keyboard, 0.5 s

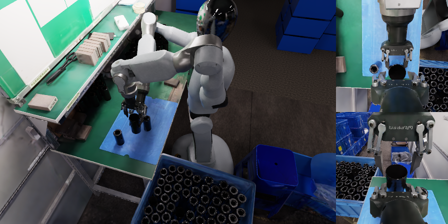R -177 905 661, -20 58 -79, -97 0 24, 52. L -176 847 667, 1 100 0, 97 0 -25, 67. Camera 1093, 0 77 64, 100 0 0

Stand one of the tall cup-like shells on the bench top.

R> a1 r1 w37 x21
